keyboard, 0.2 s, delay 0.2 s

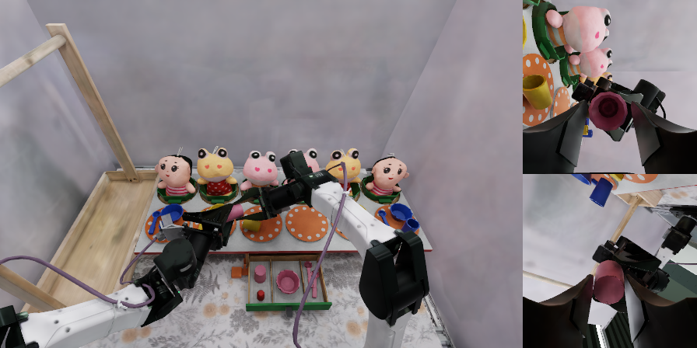R -43 560 414, -87 50 -3, 31 50 -81, 35. L -75 554 400, 24 0 97, -1 -100 1, 53. Camera 810, 2 71 70, 100 -3 0

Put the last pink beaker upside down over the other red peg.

R> d2 f2 s4 i3 q2 l2 x35 L> a24 r4 s9 e2 j9
